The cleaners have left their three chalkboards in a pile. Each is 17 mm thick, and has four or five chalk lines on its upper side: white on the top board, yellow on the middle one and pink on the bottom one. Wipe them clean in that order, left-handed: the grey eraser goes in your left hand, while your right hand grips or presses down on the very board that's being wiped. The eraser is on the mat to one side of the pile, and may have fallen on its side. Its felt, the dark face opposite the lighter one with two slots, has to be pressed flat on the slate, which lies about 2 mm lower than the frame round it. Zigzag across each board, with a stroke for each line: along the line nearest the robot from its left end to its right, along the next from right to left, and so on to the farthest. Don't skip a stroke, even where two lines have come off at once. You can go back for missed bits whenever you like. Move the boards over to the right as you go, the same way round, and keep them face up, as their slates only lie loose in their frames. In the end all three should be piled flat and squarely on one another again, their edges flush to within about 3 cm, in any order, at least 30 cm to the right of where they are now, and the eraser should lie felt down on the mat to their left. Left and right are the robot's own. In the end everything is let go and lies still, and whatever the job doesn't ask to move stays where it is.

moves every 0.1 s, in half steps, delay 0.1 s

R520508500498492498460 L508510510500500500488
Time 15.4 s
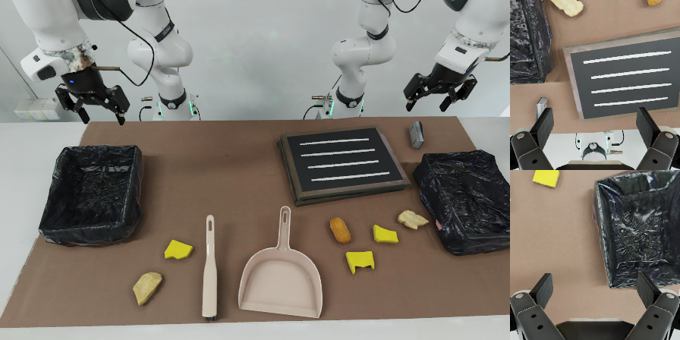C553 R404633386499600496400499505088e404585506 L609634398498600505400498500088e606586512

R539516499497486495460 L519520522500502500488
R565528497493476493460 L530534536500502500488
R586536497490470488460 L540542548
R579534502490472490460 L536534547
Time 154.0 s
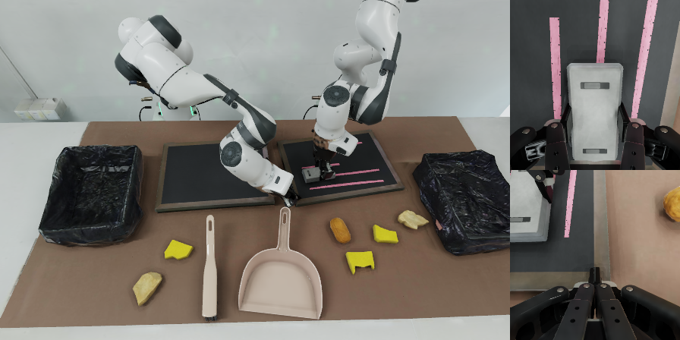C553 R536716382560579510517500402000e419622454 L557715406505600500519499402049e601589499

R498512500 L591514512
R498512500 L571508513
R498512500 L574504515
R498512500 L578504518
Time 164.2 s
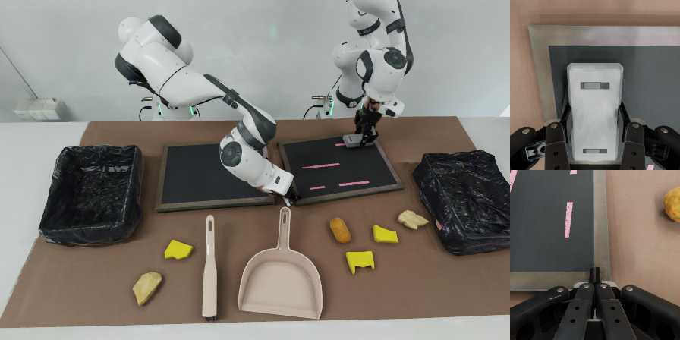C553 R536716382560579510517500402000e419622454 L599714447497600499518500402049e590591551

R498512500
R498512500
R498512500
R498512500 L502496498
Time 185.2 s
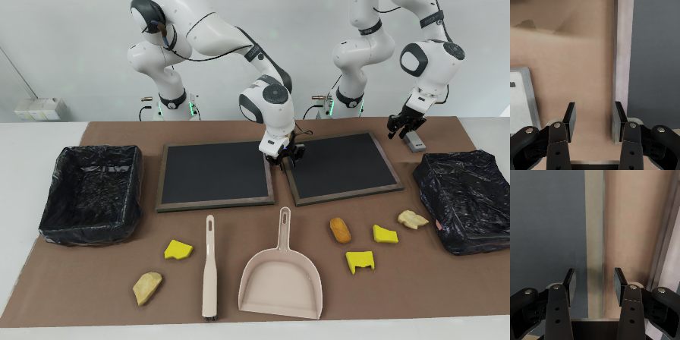C553 R528713414519598504403519483044e433600481 L628706443486599496402485485045e603588548

L452506449503494507500
L472508438503494505500
L484512430504494503500
L489524435506494503500
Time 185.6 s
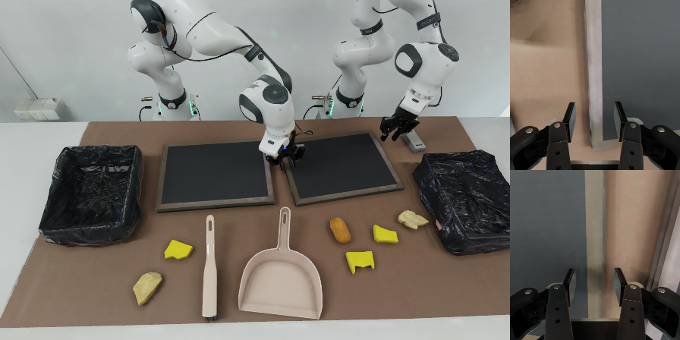C553 R528713414519598504403519483044e433600481 L622705439484599494403483485045e604588547

L492534444508494501500
L492538452508494501500
L493534460508494503500
L491532468506494503500
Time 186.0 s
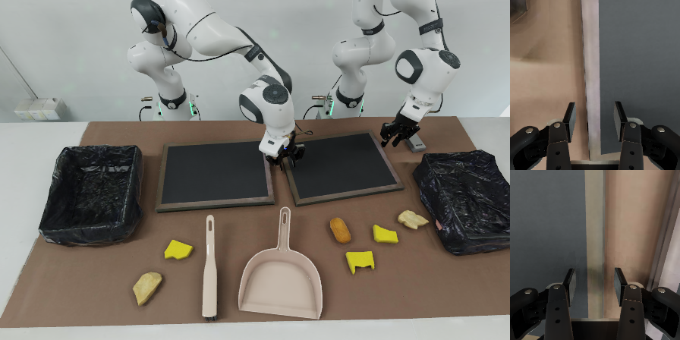C553 R528713414519598504403519483044e433600481 L622708434484599495403484485045e606586539

L493530472506496503500
L492530476504496503500
L492528478504496503500
L492528478
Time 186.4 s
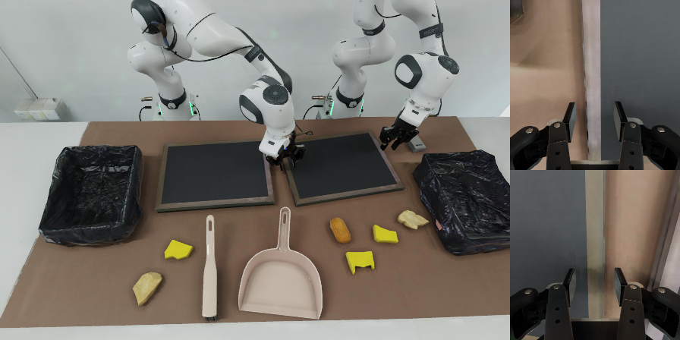C553 R528713414519598504403519483044e433600481 L622710433484599496403484484045e606585536

L493524481
L493520482
L493518482
L493516482
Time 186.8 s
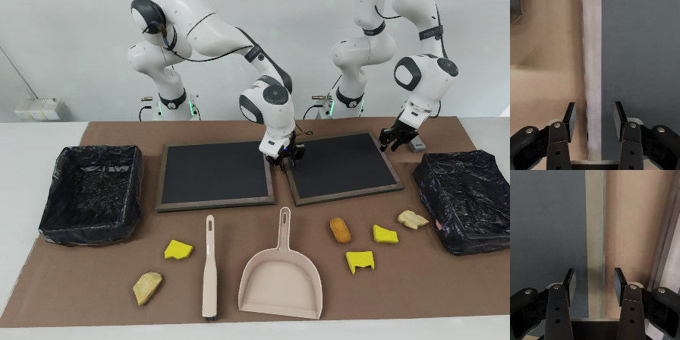C553 R528713414519598504403519483044e433600481 L622712432484599496403483483045e607585534

L495514485
L496512487
L500506490
L501502494
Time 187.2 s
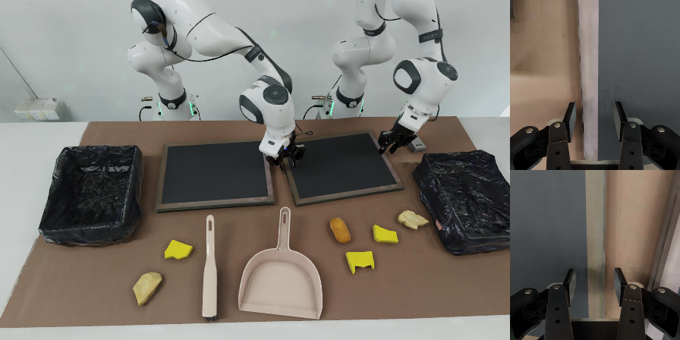C553 R528713414519598504403519483044e433600481 L621714430483599497403483483045e607585531

hold
L502496502
L501496506
L501496506
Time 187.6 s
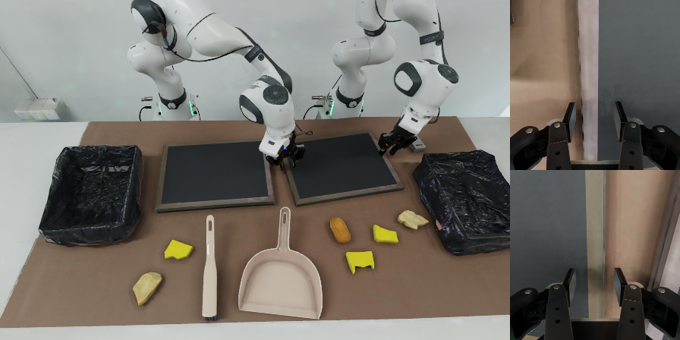C553 R528713414519598504403519483044e433600481 L621714430483599497403483482045e607585529

L501496506
L501496506
L501496506
L501496506
L501496506
L499496506
L499496506
L499498506
L499498506
L499500504
hold
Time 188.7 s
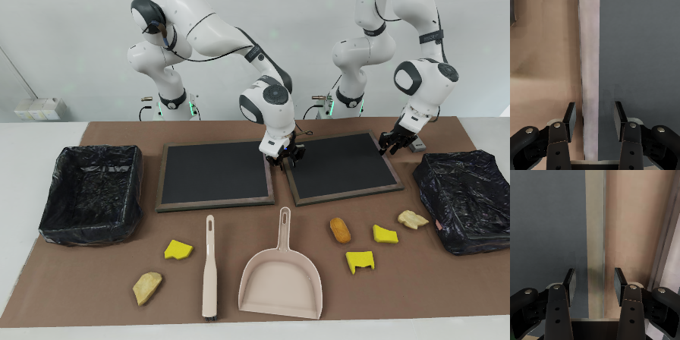C553 R528713414519598504403519483044e433600481 L621713430483599497403483482045e607585530

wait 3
R500516498498500498500 L498512500
R502530498 L498524500
R502536498 L498530500
R503538496 L499532494
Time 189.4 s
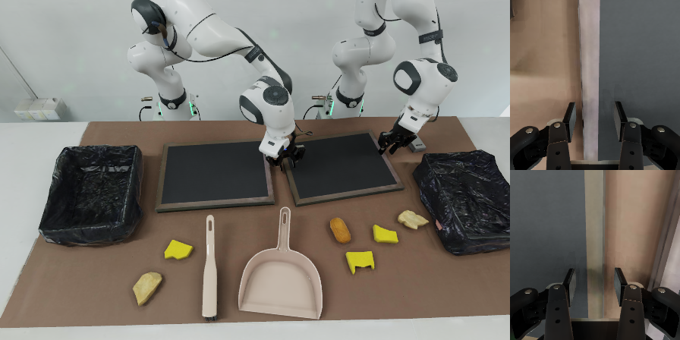C553 R528715414519598505403519483044e433601481 L621714431483598497403483482045e607585530

R503534496 L500532490
R501528496 L502534488
R501522496 L502534486
R500520498 L500534486
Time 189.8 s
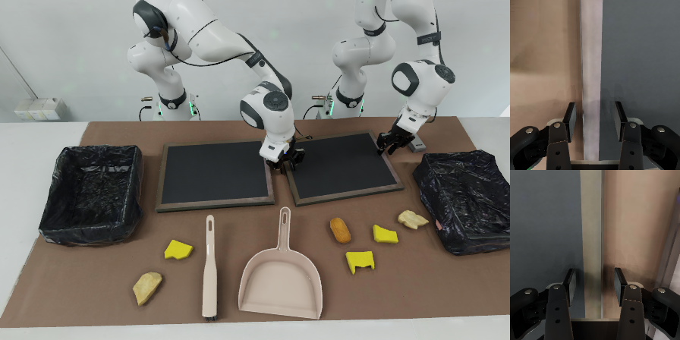C553 R528719414519598505403519483044e434602479 L621717432483598497403483481045e607585529

R500516498496500497492 L501528484500502500492
R498514498496500497492 L501524484500502500492
R498514498496500497493 L501520484500502500492
R492516499 L501516484
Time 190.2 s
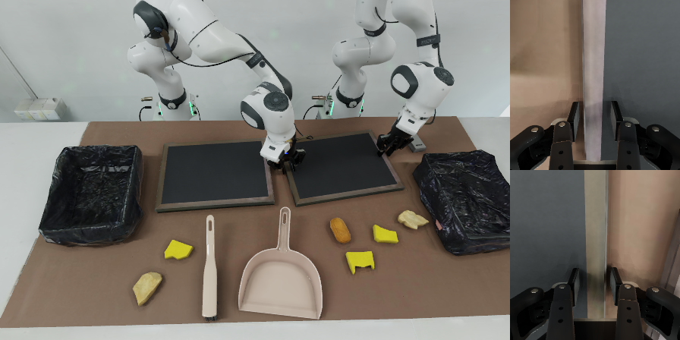C553 R529719414519598505404520483036e434603479 L621718432483598497403483481037e607585528

R492516499 L501516484
R492516499 L501516484
R492516499 L499514486
R492516501 L498512487
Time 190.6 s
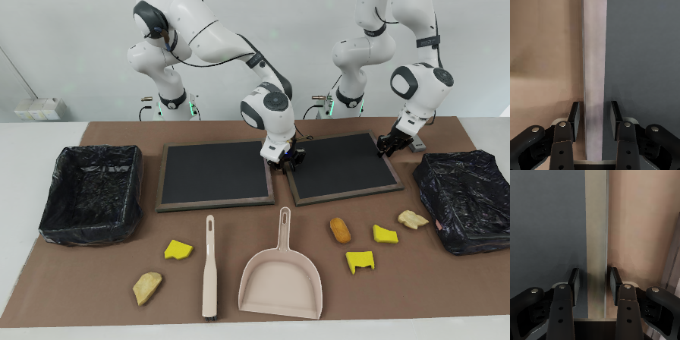C553 R529719414520598504404520483036e434603479 L621719432483598497403483482037e607585527

R490516500 L498510489
R490516500 L499510494
R490516500500500500464 L499510496500500500464
R490516500500500500464 L500510498500500500464
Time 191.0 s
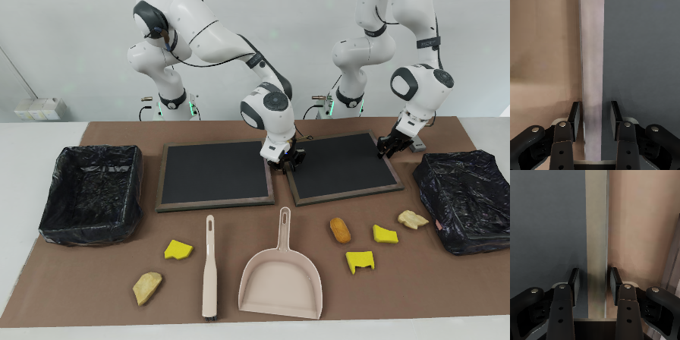C553 R530719414520598504404521483035e434602479 L621719430483598496403482482037e608585526

R490516500500500500466 L500510500502500500464
R491518506502500500475 L499510506502502498476
R491518506502500500475 L499508508502502498476
R491518506502500500475 L499508508502502498476
R491518506 L499508508
R491518506 L499508508
R491518506 L499508508
R491518506 L499508508
R493502507502500502490 L497492508
R493488507501502504490 L497476508503502494490
R491474506501502506490 L495464507503502492490
R489462506501502508490 L493452507504502491490
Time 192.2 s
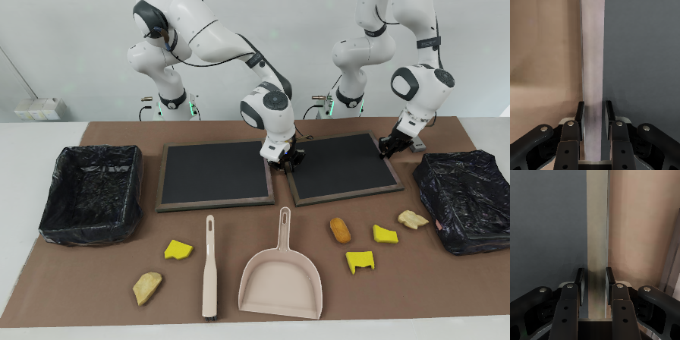C553 R529718413520598503404520482025e434602479 L621718430483598496403483482025e608585526

R481448505501502508490 L485438505504502491490
R475434504501502508490 L479424502503500492490
R469418501 L473412501501500494490
R465406500 L469402503
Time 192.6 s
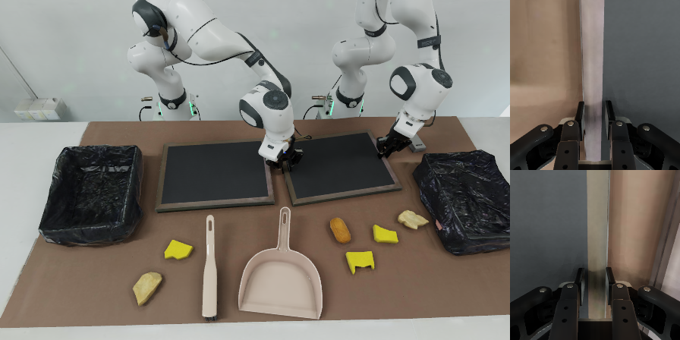C553 R527717413517598504403518483025e433601480 L618716429484599499403484483025e607585526

R455402500 L459398503497500493490
R447402503 L450396505497500493490
R430420506498502500490 L434414507497500493490
R417436510 L422430506499502494490
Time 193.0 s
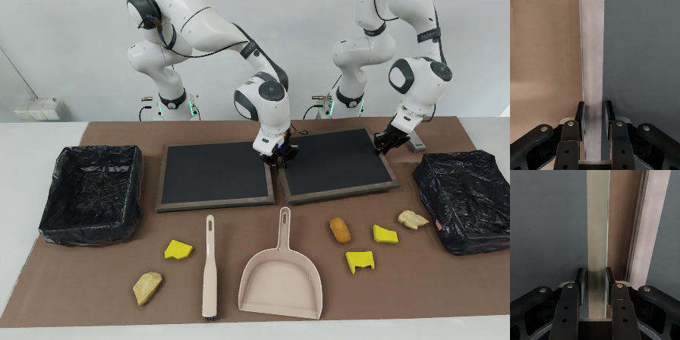C553 R520709411514599503402515483025e430598484 L612708427484599498403484483025e605585530

R408450512 L411446507499502494490
R402458513501504496490 L408456506499502494490
R401458511501504494490 L406460504
R401458509499504494490 L407462500499502496490
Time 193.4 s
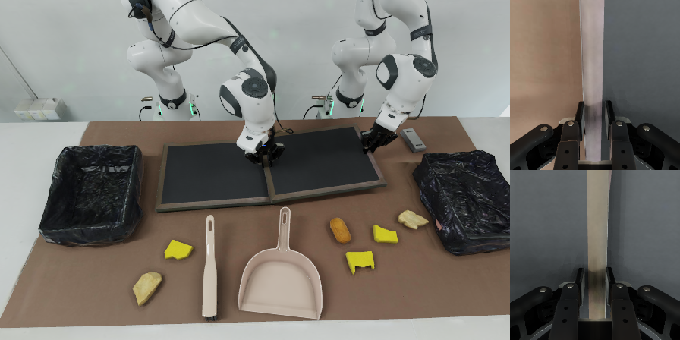C553 R505707411512599504402513484025e424593489 L597705425486599499402486484025e604585532

R404458505497504491490 L407464496496504497490
R404458503497504493490 L408466494
R404460503497506493490 L408470490
R404462501497506493490 L409472488498504498490
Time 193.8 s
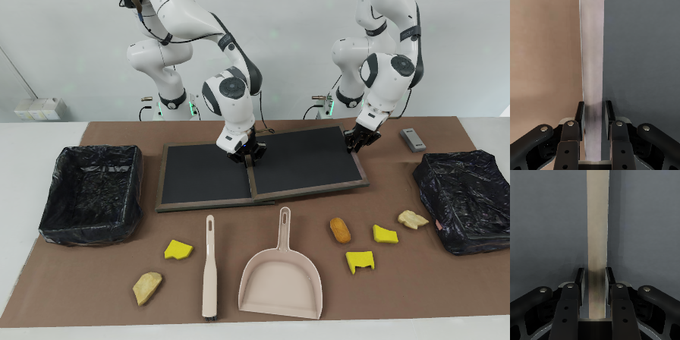C553 R490706411512599504402512485025e419589495 L582704425487599499402487485025e602585531

R404462501495506491490 L409472486
R403462499495506491490 L409472486498504498490
R403462499495506493490 L407474484
R405460497495506493490 L409474486498504498490
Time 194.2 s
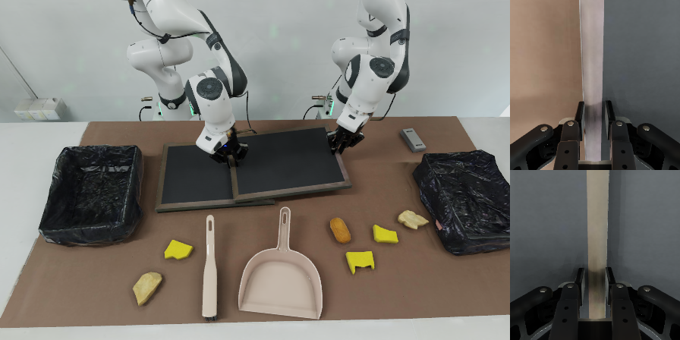C553 R477707411512599505402512487025e415587499 L569704423487599499402487487025e601585527

R407462498495506493490 L411472484
R409462498495506491490 L413472485499504496490
R415462499495506491490 L419470486497504495490
R421460498495506491490 L426470485497504495490
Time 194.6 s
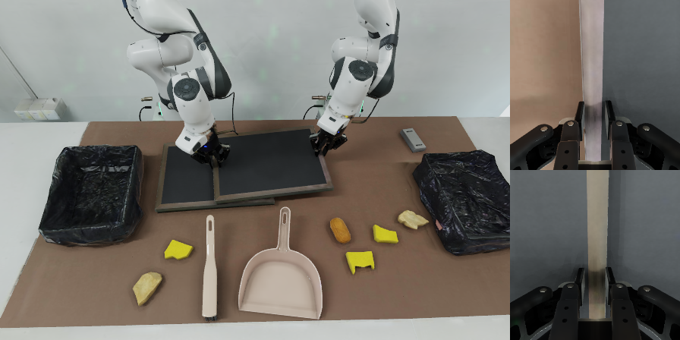C553 R462707410511599504401512488025e412586504 L554705421486599500402486488025e599585521

R429460498493506493490 L434470484497504493490
R435460499493504493490 L440470485497504493490
R443460498495504491490 L448470487497504493490
R448460497495504491490 L451470487495502493490
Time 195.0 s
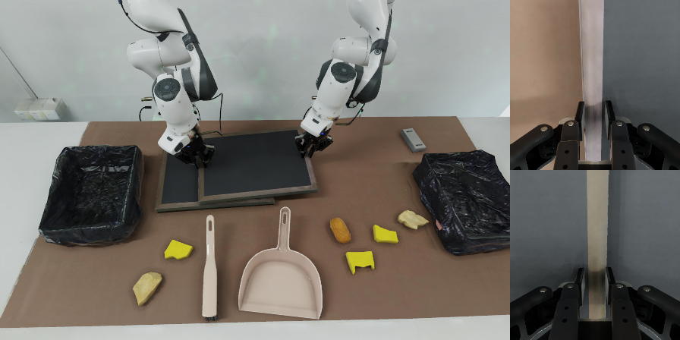C553 R450707410511599504401511490025e410585507 L542705420486599501402486490025e598586516

R456462496495504493490 L460472487495502493490
R462462497495504493490 L466472488495502491490
R470466499495504493490 L473476489495502491490
R474468499495504493490 L479478490495502491490
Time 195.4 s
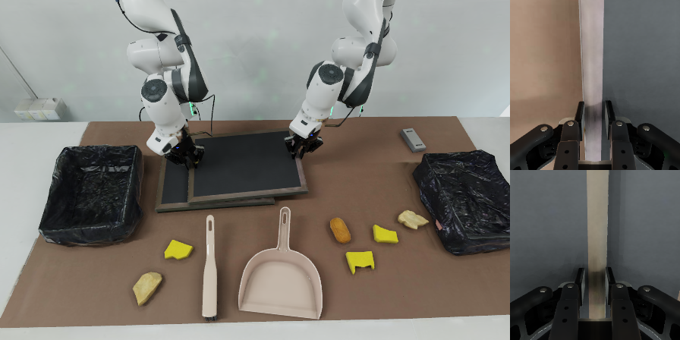C553 R442707410511599504401511490025e408585508 L534705419486599501402486490025e596587511

R486472500493504493490 L491484492495502491490
R496476497493502493490 L501486492495502491490
R505478497493502493490 L510490492494500491490
R507482497493502493490 L511492494494500491490
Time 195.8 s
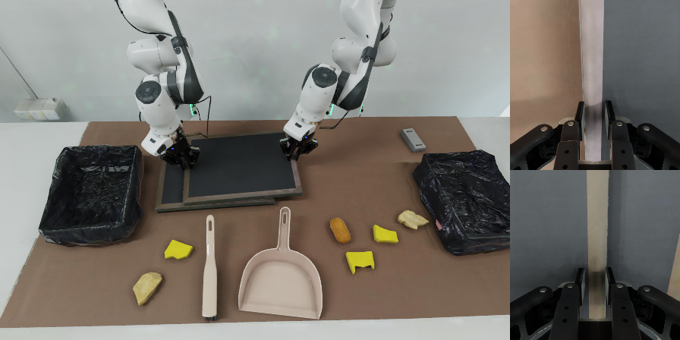C553 R438709410511599504401511491025e408585508 L531707418486599502401486491025e595587507

R509488497493502493490 L511494496494500491490
R509492497495502493490 L511496496494500491490
R509490497495502493520 L513490496495498493540
R509490497495502493520 L513486498495498493540
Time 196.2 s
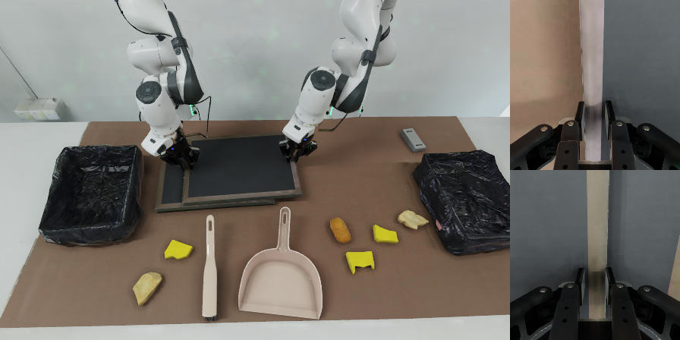C553 R438709410511599504401511491025e408585508 L531709418486599502401487491025e595588506

R509490497495502493520 L513482498493498493540
R509488497497502493511 L513482496493498493531
R510486500497500493500 L515482497493498493518
R508486499497500493500 L517482497495498493506
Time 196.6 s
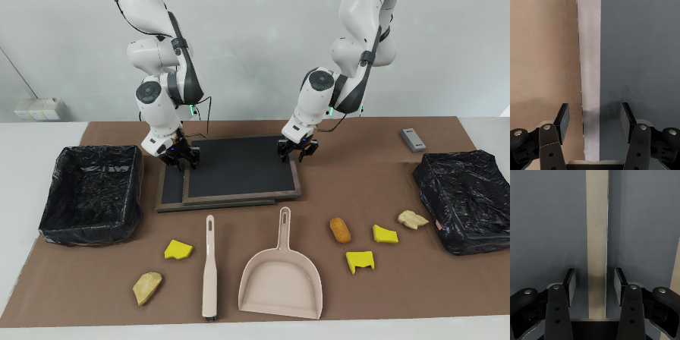C553 R438710409512599502401512492045e408585508 L530710418487599501401488492065e595588506

R506488501 L514482499497498495500
R504488503 L512484500
R501490504 L512488502
R501494504 L511494506
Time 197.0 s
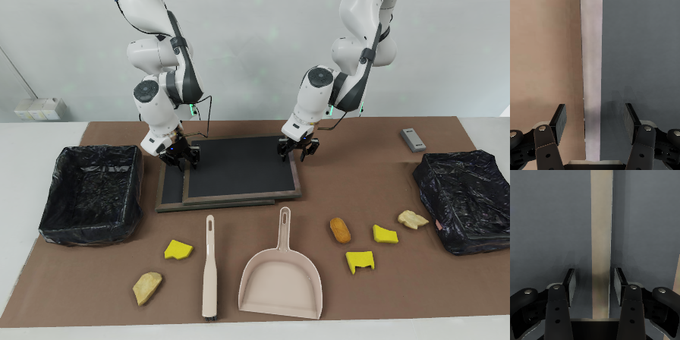C553 R439708409514599501401514492045e408585509 L531708417489599499401488491064e595588507

R499498506 L509500506
R499502506 L508504503
R499502504 L504506503
R500484502 L499508504499500504500
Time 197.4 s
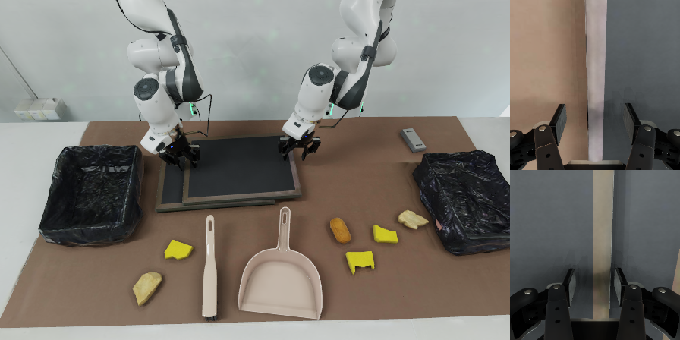C553 R439708409514599501401514491045e407584510 L532707417489599499401489491064e595587508

R500466500 L495508503499500508500
R500444500 L494508501498500512500
R500432500 L490506500498502514500
R500432498 L490504500498502514500
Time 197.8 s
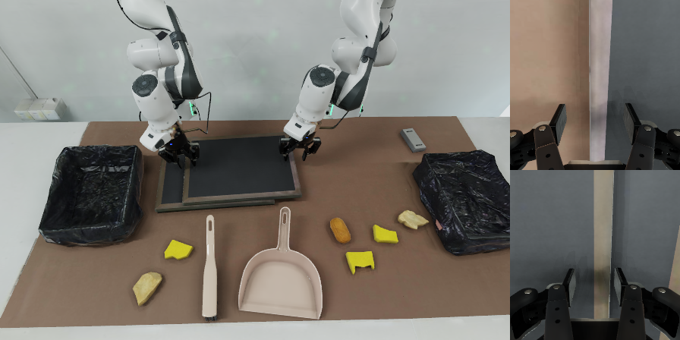C553 R439704410514599500401514491045e407584512 L533708418488599499401488490064e596587508

R501438496 L490502500498502514500
R501450494 L490502498498502514500
R501460494 L490500498498502514500
R499468492 L490500498498502512500
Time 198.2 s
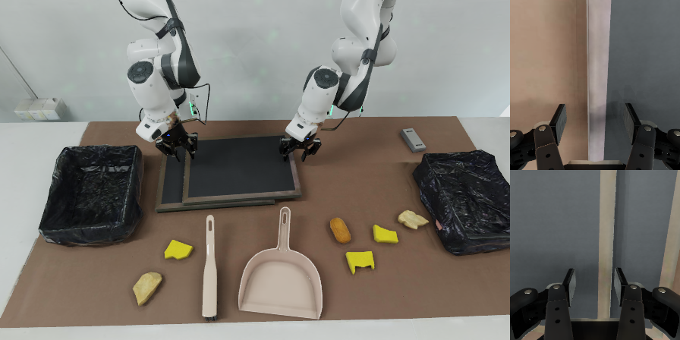C553 R439696410515599500402515490045e406584518 L532709418485599499402485490064e596587508

R499472492 L492500499498502512500
R497474491504502503500 L491500496496502511500
R497474493504502503500 L491500496496502511500
R497472493503502505500 L491502496496502513500
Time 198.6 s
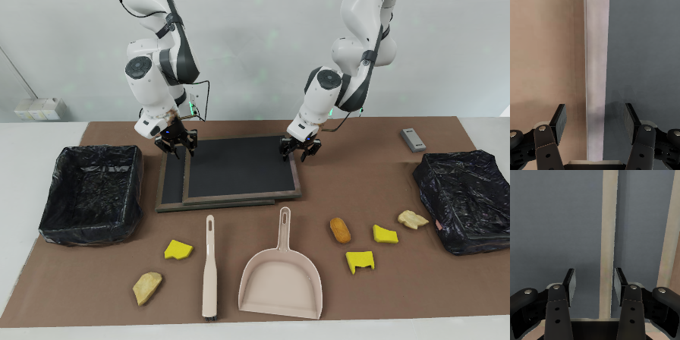C553 R440693410515599500402515490045e406584519 L532710418482598499402482491064e596587508

R497476493503504505500 L492500499498502512500
R497480493503504505500 L494500497498502510500
R497486493503504505500 L495498495497502508500
R495490493505504505500 L495496495497500508500
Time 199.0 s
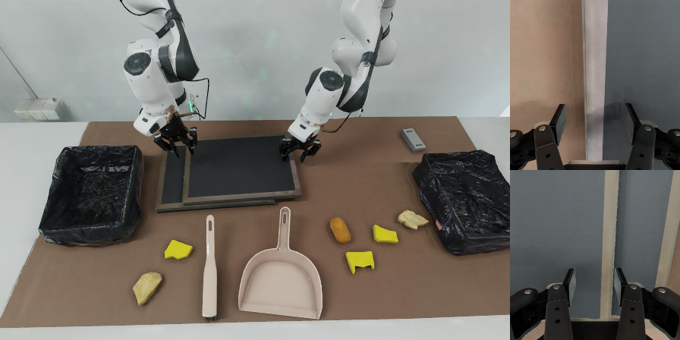C553 R440690410516599500402515490045e406584520 L531710419479598499403479491064e596587508

R495492493505504505500 L495496495497500508500
R495492493503504505500 L494496497497500508500
R495494491503504505500 L496498497
R495500493
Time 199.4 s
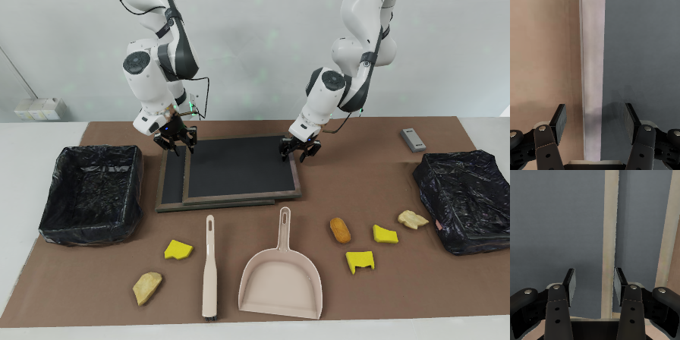C553 R440689410515599501402515491045e406584520 L531710418477597498403477491064e596587509

R495504493
R497506493
R499508494
R501508494
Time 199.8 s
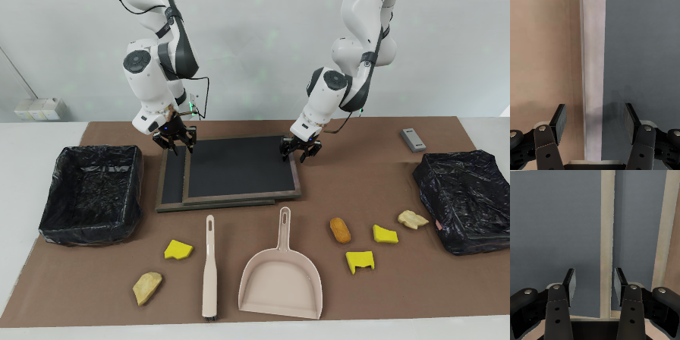C553 R439688410514599501401514492045e406584520 L531710418476597497403476491064e596587509

R501506496
hold
hold
hold
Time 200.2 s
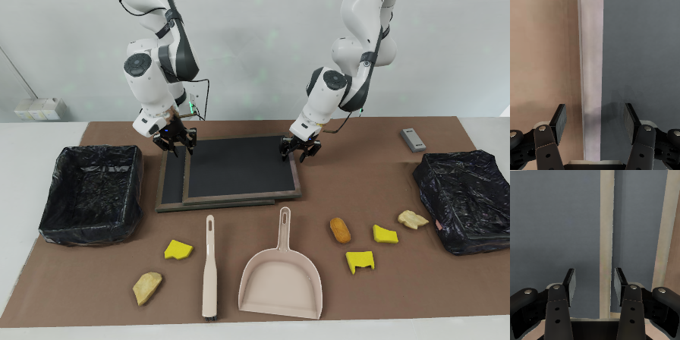C553 R439690409513599502401513492045e406584518 L531710418476597498403476491064e596587509

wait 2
L488504500502502502500
L478508498501502506500
L472510497501502506500
L470514497501502506500
L467516494501502508500
